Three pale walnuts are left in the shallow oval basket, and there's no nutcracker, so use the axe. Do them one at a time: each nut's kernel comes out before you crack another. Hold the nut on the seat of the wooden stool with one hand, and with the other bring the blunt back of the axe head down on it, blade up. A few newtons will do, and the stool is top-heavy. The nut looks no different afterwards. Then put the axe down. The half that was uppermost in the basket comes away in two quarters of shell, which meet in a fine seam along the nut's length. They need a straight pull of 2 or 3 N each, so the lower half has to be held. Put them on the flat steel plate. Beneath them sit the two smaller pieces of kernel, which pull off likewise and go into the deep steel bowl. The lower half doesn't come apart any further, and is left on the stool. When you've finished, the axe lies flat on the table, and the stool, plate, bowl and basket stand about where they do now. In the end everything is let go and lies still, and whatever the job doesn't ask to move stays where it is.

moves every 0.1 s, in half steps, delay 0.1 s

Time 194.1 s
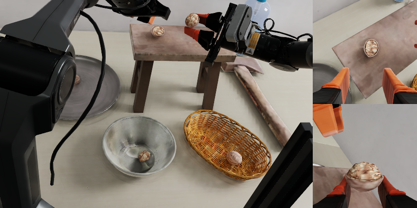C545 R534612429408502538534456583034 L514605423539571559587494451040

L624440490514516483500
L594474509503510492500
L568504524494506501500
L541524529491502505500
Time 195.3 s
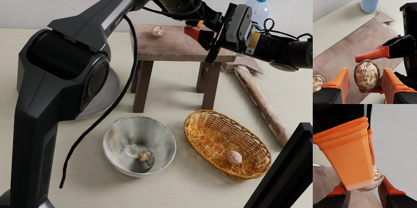C545 R534612429408502538534456583034 L536608426545571555582490444040

L502492504
L502490502
L502490502
L502490502
L502490502
L502490502
L502490502
L502490502
L500490502
L500492502
L500492502
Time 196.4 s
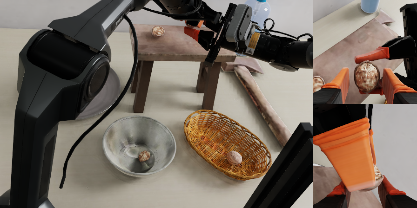C545 R534612429408503538534456583034 L536608427545570555582490444040

L500492500
L500492500
L502492500
L500494500
L500494500
L500492500
L500494500
L500494500
R500502500 L500496500
R500506500 L502500500
R502508500
R502508500
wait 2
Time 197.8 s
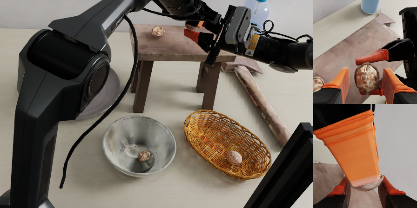C545 R534614429408504539533456583034 L536608427545570555583491444040

R500494498
R498492498
R498492498
R498494498
R498494498
R498492498
R498494498
R498494498
R498494498
R498494498
R498494498
R498494498
R498494498
R498494498
R498494498
R500496498
R498496498
R498496498
R500496498
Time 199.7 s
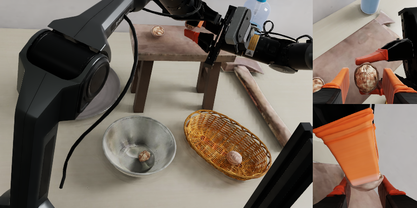C545 R534614429408503539533456583034 L536608427546570555582491444040

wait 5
L500500500498500502494
L500500500498500502494
L500500500498500500488
L500502500498500502488
L498504498498500502488
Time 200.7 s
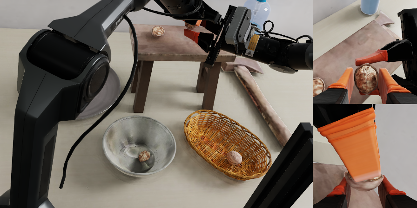C545 R534614429408503539533456583034 L536607427546569556582491444025

L500502498498500502488
L498504500498500502489
L498504500498500502489
L498502500498500502494
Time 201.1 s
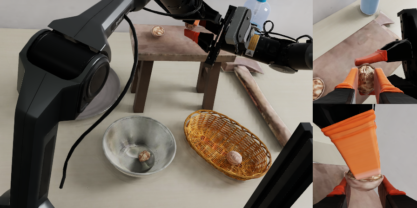C545 R534614429408503539533456583034 L536607427546569556582491444019

L500502498498500502494
L496490496500500500494
L493476493502500500504
L491460491504498498500
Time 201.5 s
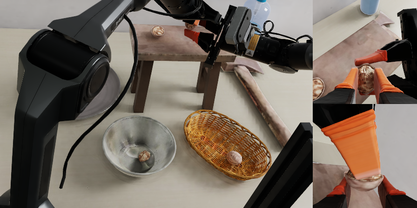C545 R534613429408502538533456583034 L536607427546569556582491444019

L489448487506498499500
R500508504 L487436486506498497500
R501514508 L485426486511498495500
R501514508 L483410486513498495500
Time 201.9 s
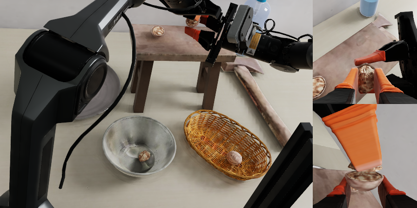C545 R534612428407501538533455583034 L535599425547567558582491443019

R501512506 L479414486511498495500
R501514506 L475470471500496502500
R501512506 L469524456491496509500
R501512506 L461578433480496518500
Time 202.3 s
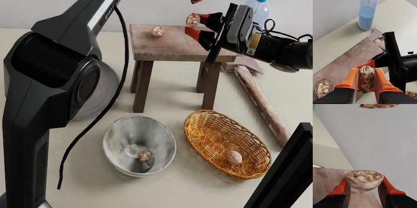C545 R534612428407501538533455583034 L533590420548564560582491443019

R501512506 L457608419475498523500
R499508524496512500500 L452616408475500525500
R499502540492522499500 L448612406479500524500
R497496560488536501500 L445610403481500524500
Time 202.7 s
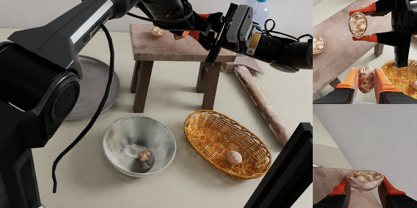C545 R535612431410502543538457582034 L526609404540578549583493444019

R496490570483544504500 L443608403481500522500
R499490564477548505500 L446614411481500524500
R501496559471548505500 L451618420481502524500
R501506542465544504500 L461624439479502524500
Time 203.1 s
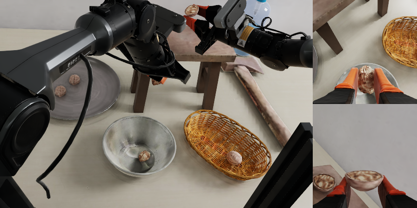C545 R535612440421506561556465575034 L518625389531586540583496444019

R499508528463540504500 L469626454479502526500
R493516507459534505500 L481636472477500526500
R489520493455528507500 L488650485475500529500
R484526484459520505500 L493644493477500526500
